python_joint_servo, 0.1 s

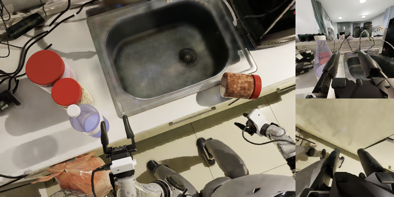R joints 27 -25 -10 -14 5 35 29, 199 -228 -145, 66 18 -73, 23 -97 -2, 42. L joints -46 13 43 -24 15 58 -61, 383 224 266, 93 -31 21, -31 -95 -4, 46. Camera 271 193 841, 21 -12 -97, -51 -86 0
right.servo_j([0.472, -0.433, -0.174, -0.243, 0.094, 0.617, 0.505])
right.gripper.move(0.042)
left.servo_j([-0.804, 0.224, 0.750, -0.417, 0.258, 1.013, -1.060])
left.gripper.move(0.046)

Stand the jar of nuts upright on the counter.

right.servo_j([0.542, -0.525, -0.315, -0.358, 0.191, 0.632, 0.630])
right.gripper.move(0.037)
left.servo_j([-0.761, 0.186, 0.670, -0.489, 0.269, 1.077, -1.088])
left.gripper.move(0.040)
